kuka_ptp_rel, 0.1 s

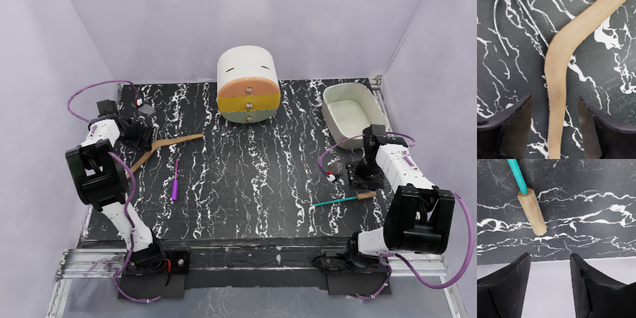R joints -8 80 52 -58 3 -97, 234 -383 77, 6 -7 -100, 100 -1 6, 42. L joints 19 109 77 -34 26 45, 409 394 62, 48 -30 -83, -52 -85 1, 48. Camera -178 25 951, 50 2 -86, 0 -100 -3

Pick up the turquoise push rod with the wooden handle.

R: PTP_REL {A1 0.16, A2 -0.03, A3 -0.74, A4 0.56, A5 0.84, A6 -1.12}
R: GRIP(41.1)
L: GRIP(48.9)
